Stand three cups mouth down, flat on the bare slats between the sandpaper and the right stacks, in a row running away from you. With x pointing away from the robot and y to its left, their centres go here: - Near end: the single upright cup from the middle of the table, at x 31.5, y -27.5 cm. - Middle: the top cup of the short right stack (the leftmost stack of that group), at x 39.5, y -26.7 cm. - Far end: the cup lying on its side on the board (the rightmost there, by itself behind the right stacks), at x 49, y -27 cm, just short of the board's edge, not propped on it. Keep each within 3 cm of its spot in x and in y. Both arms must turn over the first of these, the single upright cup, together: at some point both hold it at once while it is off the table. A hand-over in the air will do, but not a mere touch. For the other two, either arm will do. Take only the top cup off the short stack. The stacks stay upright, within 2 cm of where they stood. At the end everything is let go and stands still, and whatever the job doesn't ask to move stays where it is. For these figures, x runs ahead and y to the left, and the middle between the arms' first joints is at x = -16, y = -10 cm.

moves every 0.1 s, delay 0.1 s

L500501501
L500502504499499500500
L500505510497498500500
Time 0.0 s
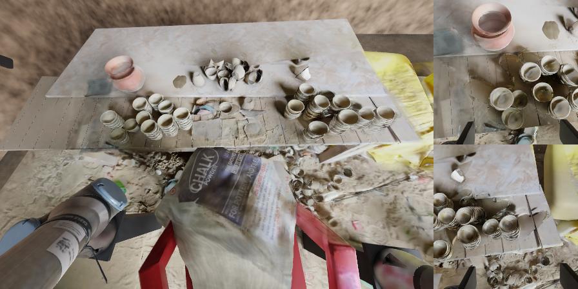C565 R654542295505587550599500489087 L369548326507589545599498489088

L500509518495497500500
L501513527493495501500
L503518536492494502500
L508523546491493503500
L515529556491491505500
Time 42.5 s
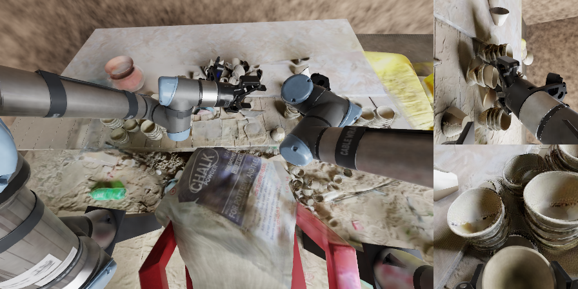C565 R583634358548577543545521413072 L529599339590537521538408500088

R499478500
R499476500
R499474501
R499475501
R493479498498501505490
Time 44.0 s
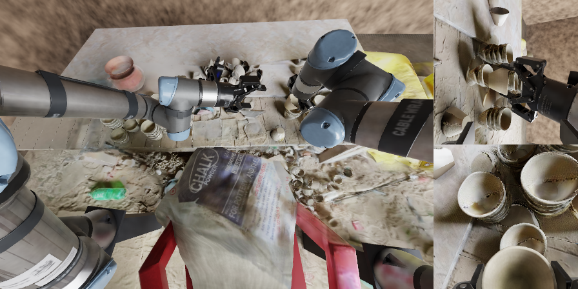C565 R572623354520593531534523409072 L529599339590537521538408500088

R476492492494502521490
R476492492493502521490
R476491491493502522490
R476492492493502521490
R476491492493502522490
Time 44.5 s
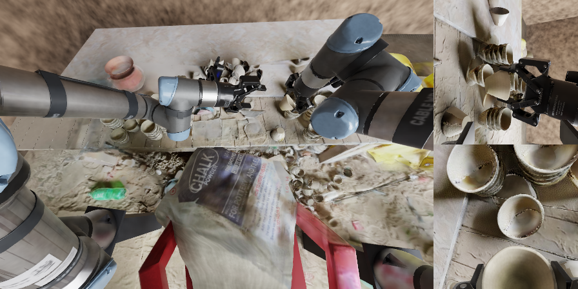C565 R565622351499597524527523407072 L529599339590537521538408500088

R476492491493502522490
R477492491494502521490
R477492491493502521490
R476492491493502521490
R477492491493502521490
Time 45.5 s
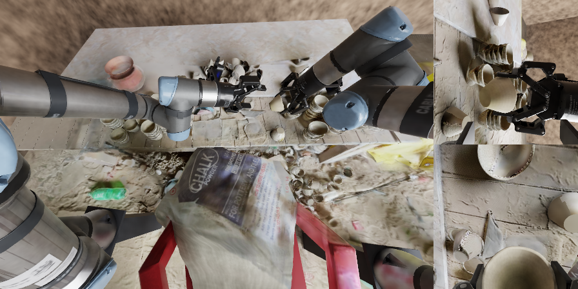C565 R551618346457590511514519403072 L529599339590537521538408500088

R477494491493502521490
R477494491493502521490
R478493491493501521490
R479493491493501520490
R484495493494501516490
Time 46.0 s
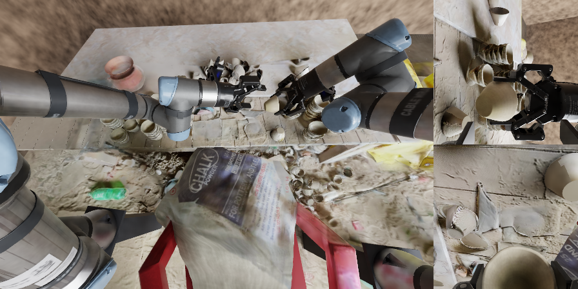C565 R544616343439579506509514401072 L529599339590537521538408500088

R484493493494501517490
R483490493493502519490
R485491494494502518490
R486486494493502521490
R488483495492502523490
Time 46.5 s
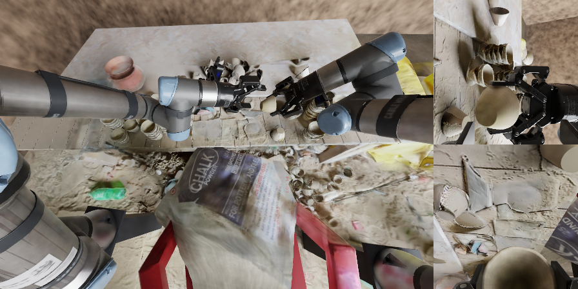C565 R539614341425566502505509401072 L529599339590537521538408500088

R491485496493501519490
R493482497493501520490
R495480497493501520490
R497479498493501519490
R498483499495501515490
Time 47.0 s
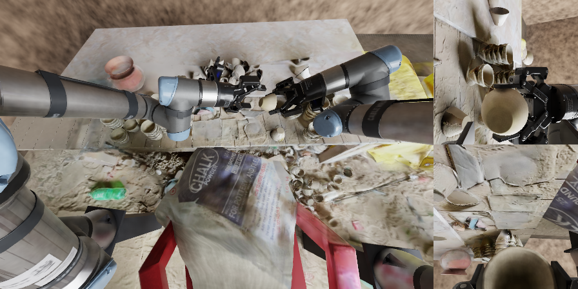C565 R537609340413549499502502400072 L529599339590537521538408500088

R499488500496501510490
R499493500498500506490
R500496500499500503490
R500497500
hold
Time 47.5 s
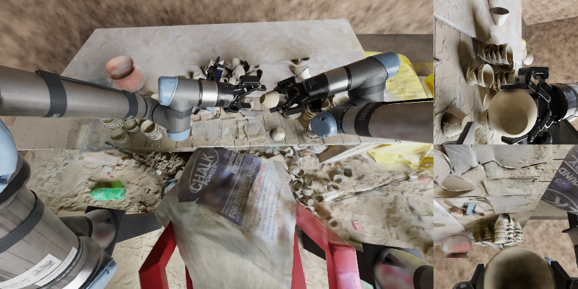C565 R536606340409541498501499400072 L529599339590537521538408500088

hold
hold
hold
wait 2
L503502500500500500484
L506503500500500500484
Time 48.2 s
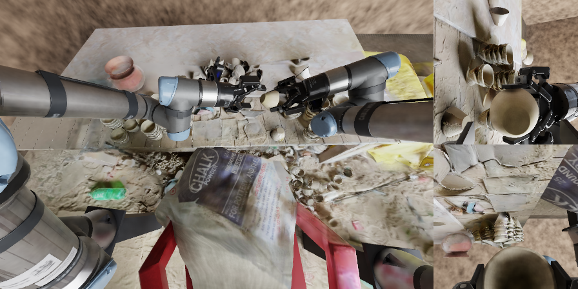C565 R536606340409541498501499400072 L529599339590537521538408500088

L508504501500500500484
L510505501
L511506501500500500491
L510505501
L510505501
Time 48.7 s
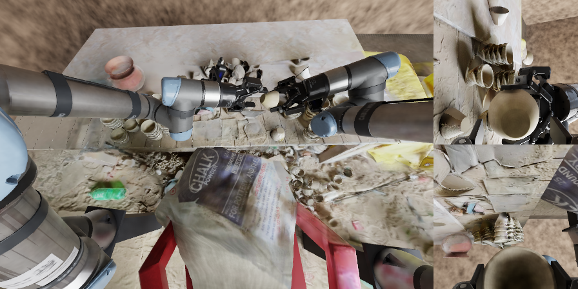C565 R536606340409541498501499400072 L532600340590537521538408500072

L509505501
L508504501
L507504500
L506504500
L506504500
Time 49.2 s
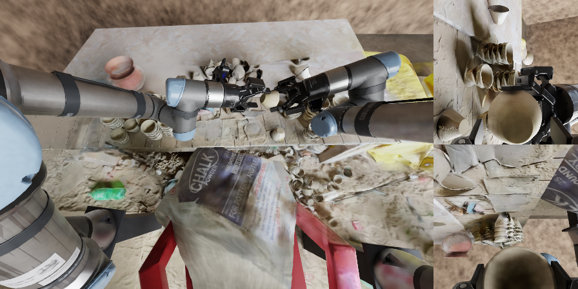C565 R536606340409541498501499400072 L534601340590537521538408500073

L505503500
L505503500
L505503500
L505503501
L505503501
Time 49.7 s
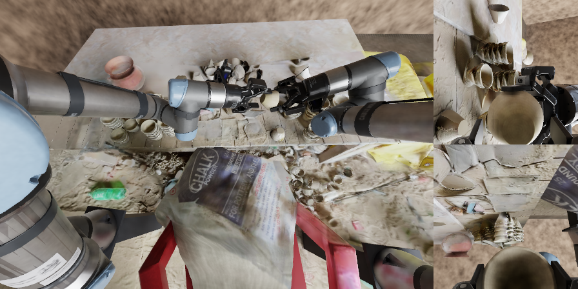C565 R536606340409541498501499400072 L535601340590537521538408500073

L505503501
L504503500
L504503500
L504503500
L504503500
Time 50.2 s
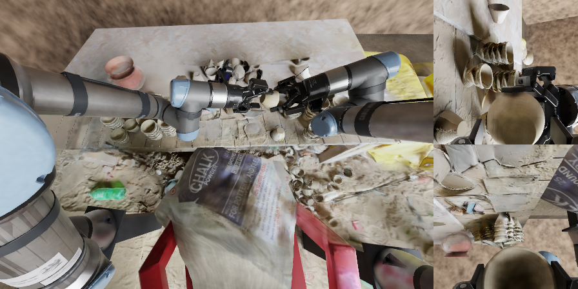C565 R536606340409541498501499400072 L537602340590537521538408500073

L503502500500500500460
L503501500500500500460
L502501500499500500460
L501501500
L501502500499500500460
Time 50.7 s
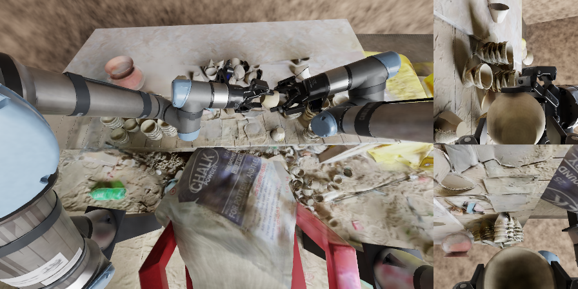C565 R536606340409541498501499400072 L537602340590537521538407500055

L501502500500500500460
L500502500500500500460
L500501500500500500460
hold
hold
R499500500500500500515
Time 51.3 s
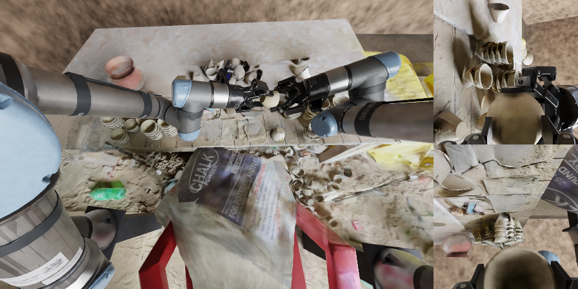C565 R537606340409541499501499400072 L537602340590537521538407500055

R499500500500500500515
R505500500500500500515
R511500500500500500515
R517500500500500500513
R522499501
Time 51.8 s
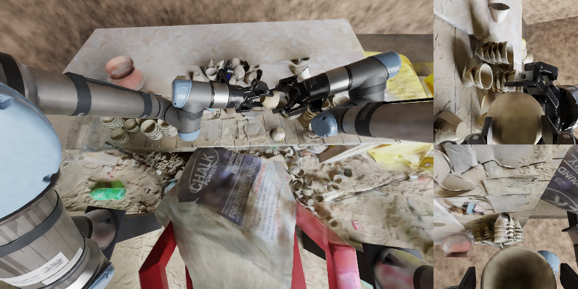C565 R538606340409541498501499400087 L537602340590537521538407500055

R520499501
R521498501499502498500 L503505501501502505490
R521497502498504497500 L507510502502504511490
R520497502498505496500 L509513503503505514490
R521496503498506495500 L511513504504506517490
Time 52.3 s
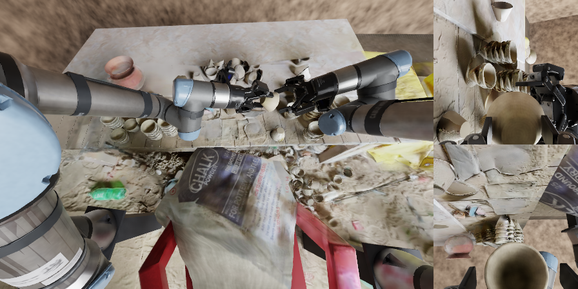C565 R544605340409542500500498400087 L538604341589542520543410499055

R521496503497507494500 L512515504505507519490
R520496503497506494500 L512514504505507518490
R521496502497507493500 L513515505505507519490
R522496502496507493500 L513515505505508520490
R521496502497507493500 L512514505504507519490
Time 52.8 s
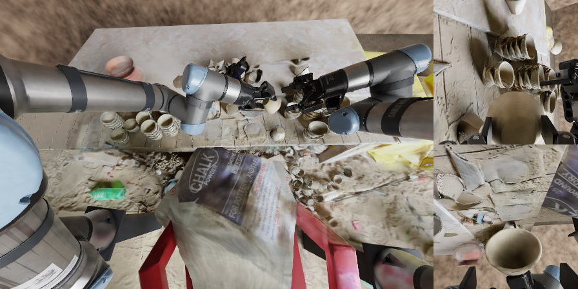C565 R549604341412548504493495400087 L542610342580557516559420491055

R522496503496507493500 L512515505505507520490
R522496503496507493500 L513515505505508520490
R521496503497507493500 L512514504505507519490
R522496503497507493500 L512516505504508520490
R523496502497507493500 L512518505504507520490
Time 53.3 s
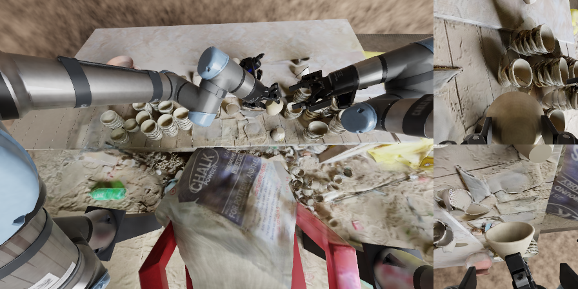C565 R556603342416554508485492401087 L546614344568572514573434483055

R522496502497507493500 L512517505504507519490
R522496502496507493500 L512517505504507520490
R523496502496507493500 L512518505505508520490
R521496502496507493500 L512517505504507519490
R522496503497507493500 L512517505504507520490
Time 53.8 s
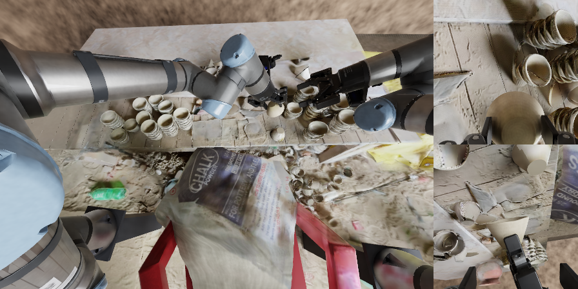C565 R562602342421560512478490403087 L549620345553584513584452474055

R523496503497507493500 L512517505504507520490
R522496503497506493500 L512516505504507519490
R522496503497507493500 L512517505505507520490
R521495504496507492500 L512517505505508520490
R520495505497507493500 L512517505505507519490
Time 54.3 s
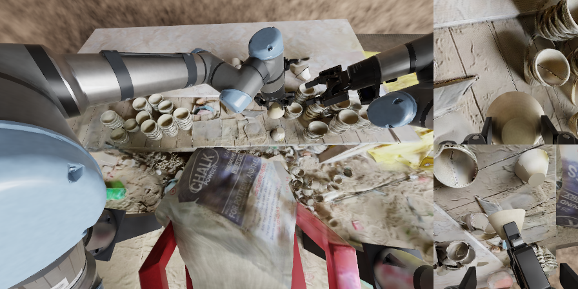C565 R568601343427566515471489405087 L553625347535593513589471466055

R519494507497507493500 L511517505504508520490
R519493508497507492500 L511518505504508521490
R517494509497506493500 L510517504504507520490
R514494509497505494500 L508519504503506515490
R512495508497505495500 L507520503503504511490
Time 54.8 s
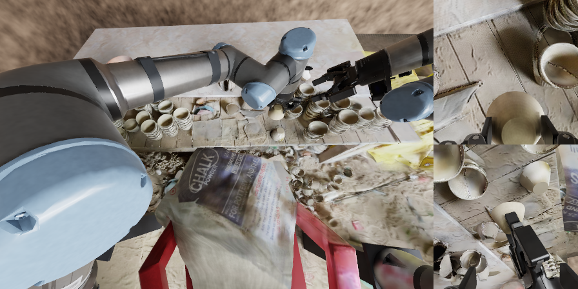C565 R573599345433572517464488408087 L556631348517597516590491458055

R510495508498504495500 L506522503502503508490
R508495508498504496500 L506523502501502506490
R508495508498504496500 L505524502501502505490
R507496508499503496500 L505522502501501504490
R508494511498504495500 L504519502
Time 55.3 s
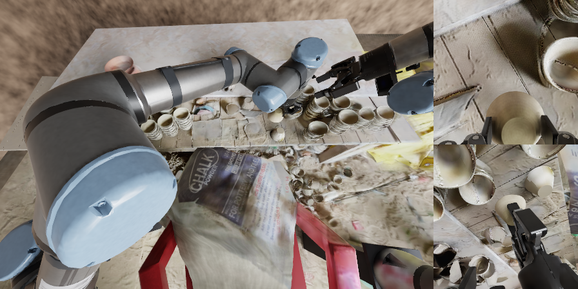C565 R576598347437575518459487410087 L558637349510598517590499456055

R509493514498505494500 L503516501
R508493515497505494500 L502513501
R508491517497506493500 L502510500
R508490518497507492500 L502508501
R507491516497506493500 L501505501
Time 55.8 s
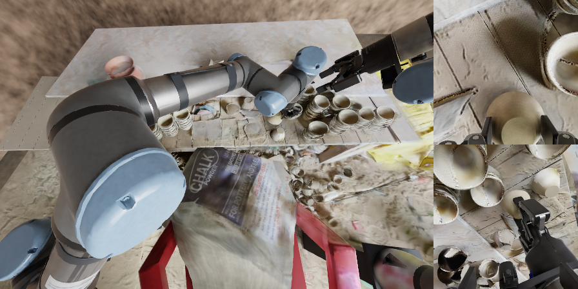C565 R578596351443580519454487412087 L558642349508598517589500455055

R507489515497506492500 L501503501
R506487514496506491500 L501502501
R505488511497506492500
R503491508498504494500 L500501500500500499517
R502494505499503497500 L500500500500500499517
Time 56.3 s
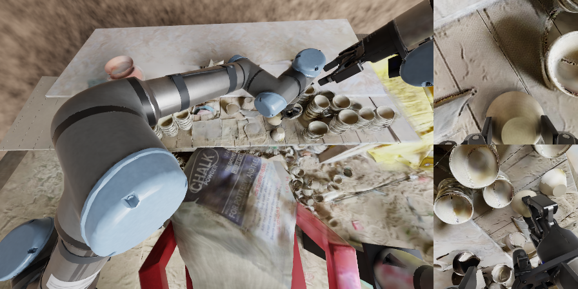C565 R580593355451585519447489416087 L559642349508598517589500455055

R502492503499503497500 L500494500500500499517
R502489503498503496500 L499487499500500500517
R502486503498504495500 L499480500500500500517
R502487503498504495500 L498478500500500500505
R501486503498504495500 L498476500
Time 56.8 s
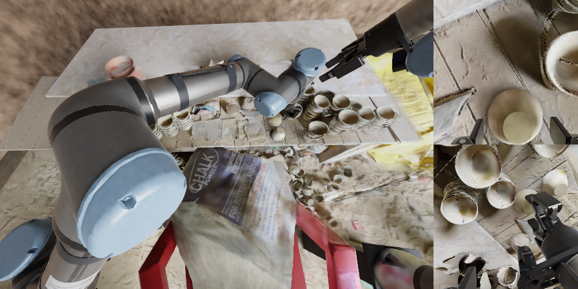C565 R580590356455587519444489418087 L559641349509598517589500455072

R501486502498504495500 L498475500
R501485501498504495500 L498473500
R501484501498504495500 L498472501
R501486500498503495500 L498475501
R501490500499502496500 L499481501
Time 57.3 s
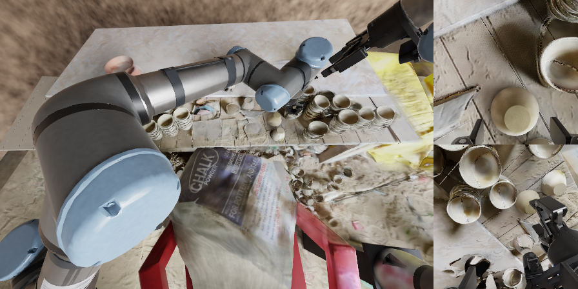C565 R581586356460590519440490420087 L558634349509598517589500455072

R501493500 L499487501
R501496501 L499491501
R500498501 L499494501
L499495501
L500495501
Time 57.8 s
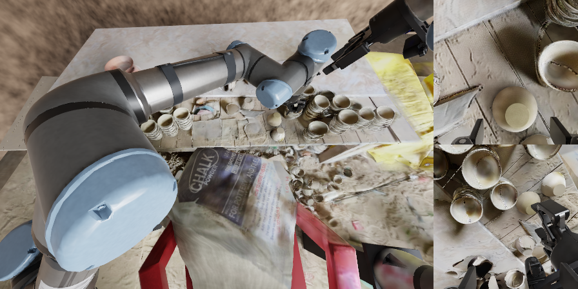C565 R581584356462591519440491421087 L558632349509598517589500455072

L500496500
L500497500
hold
hold
hold
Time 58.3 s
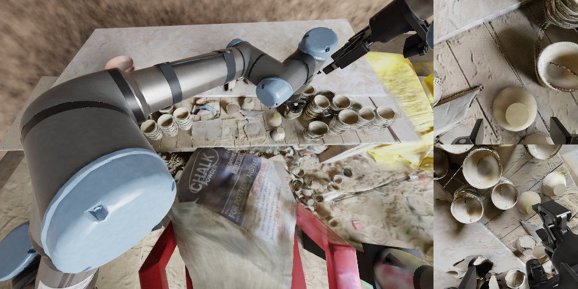C565 R581584356462591519439491421087 L558631349509598517589500455072

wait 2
R501502505
R504507520499502499500
R508515543498503496500
R515527568497505493500
R523540590496507490500
R531554606496508489500
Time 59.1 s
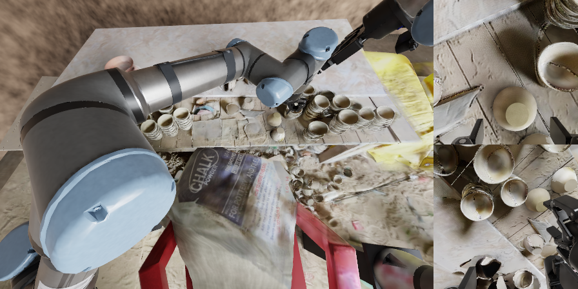C565 R583588368466592519437492423087 L558631349509598517589500455072

R527547586497506491500
R533557589496507490500
R539566589496507489500
R545575590495507489500
R548579585495507489500
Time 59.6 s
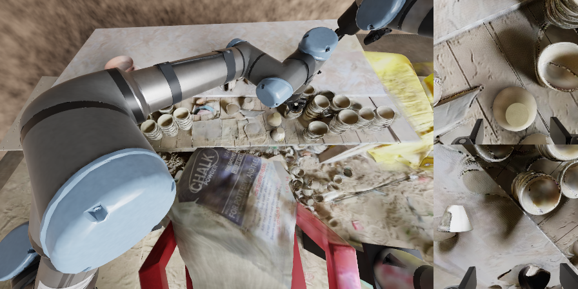C565 R592604396477596517431497428087 L558631349509598517589500455072

R545574571495506490500
R537560552496505492500
R526542533497503495500
R516526519498502497500
R509515509
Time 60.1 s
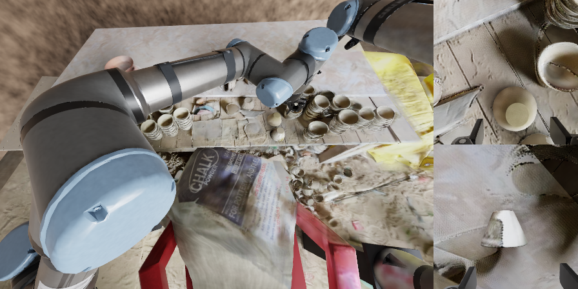C565 R603622414486598514427500432087 L558631349509598517589500455072

R505508504
R503505502
R502503501
R502502500
hold
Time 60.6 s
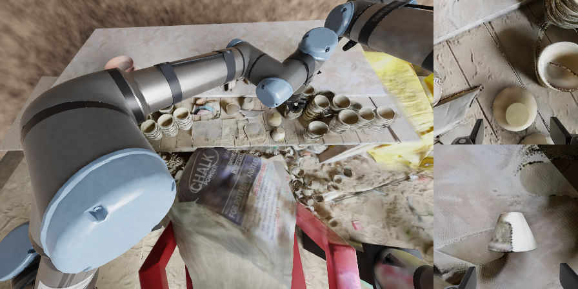C565 R604624415487598514426500432087 L558631349509598517589500455072

hold
hold
hold
hold
R499506501 L500500500500500500517
R498512502 L500500500500500500517
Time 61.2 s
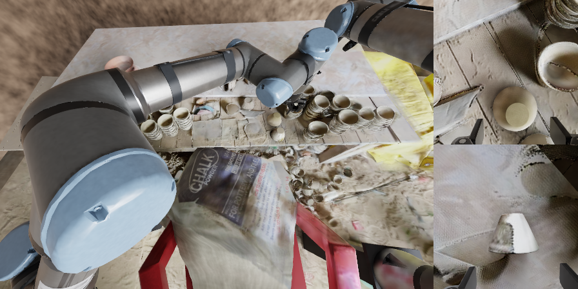C565 R604624415487598514426500432087 L558631349509598517589500455072

R497517503 L500500500500500500517
R497522503500499500500 L500500500500500500517
R497523503 L500500500500500500510
R497522503
R496521503
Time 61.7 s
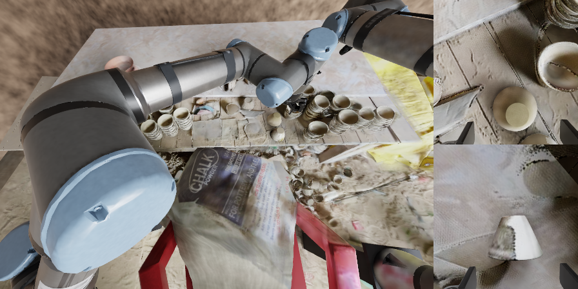C565 R604630416487598514427500432087 L558631349509598517589500455088

R496520503
R496518503
R497517502
R497515502
R497514502
